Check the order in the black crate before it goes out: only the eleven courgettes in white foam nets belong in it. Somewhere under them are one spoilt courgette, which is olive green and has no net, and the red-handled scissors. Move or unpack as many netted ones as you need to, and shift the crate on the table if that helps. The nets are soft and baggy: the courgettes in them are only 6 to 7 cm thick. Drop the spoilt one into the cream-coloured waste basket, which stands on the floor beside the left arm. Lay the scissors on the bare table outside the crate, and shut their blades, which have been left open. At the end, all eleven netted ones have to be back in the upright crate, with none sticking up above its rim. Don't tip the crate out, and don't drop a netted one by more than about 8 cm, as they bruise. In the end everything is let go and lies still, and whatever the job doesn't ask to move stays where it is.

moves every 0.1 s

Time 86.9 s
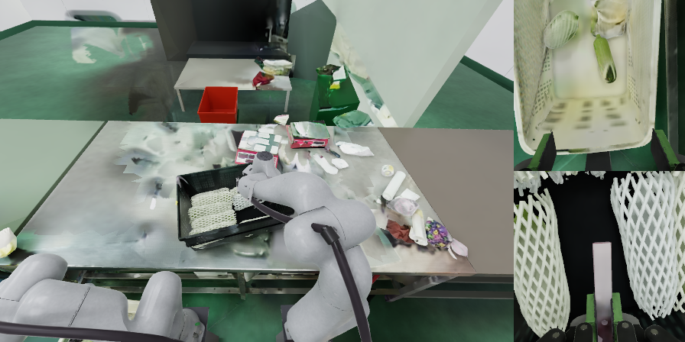C548 R507734414491599506484492598015e550614311 L309819282485599501508500600088e356657282

R499475497
R498462495
R501443490
R504428486499502500490
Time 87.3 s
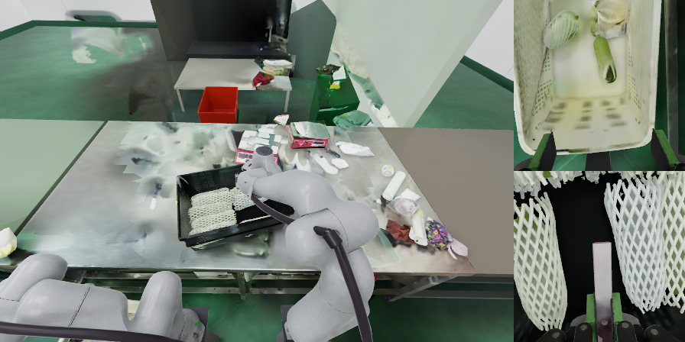C548 R506725416490599507484492598015e551612308 L309819282485599501508500600088e356657282

R517424483499505499490
R529426481499509499490
R549442480499515499490
R563457481499519500490
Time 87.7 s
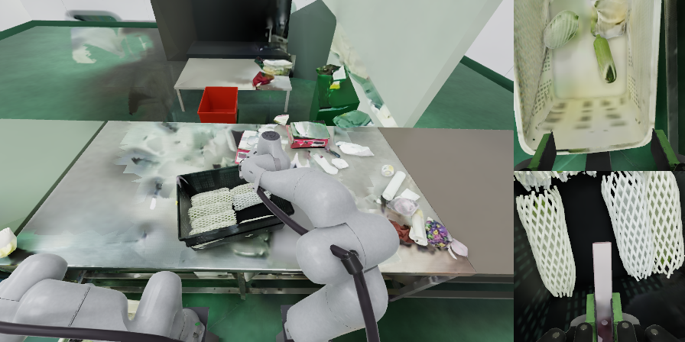C548 R514705414491599508491491599015e555609298 L309819282485599501508500600088e356657282

R578476481499523500490
R587491479498525500490
R592500476498526500490
R592503475498527500490
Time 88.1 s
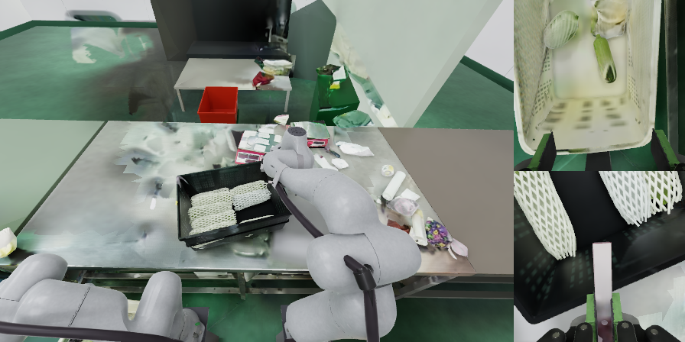C548 R541701414494599509514492599015e560607292 L309819282485599501508500600088e356657282

R590503475499527501490
R588502476500527501490
R586504477500527501490
R584507479501527501490
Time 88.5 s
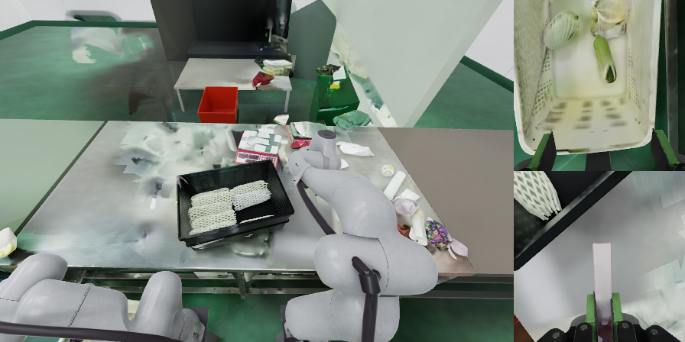C548 R570702412496600509539493592015e564607290 L309819282485599501508500600088e356657282

R577517481501525501490
R571527483501523501490
R556544486501519501490
R545559490501516500490
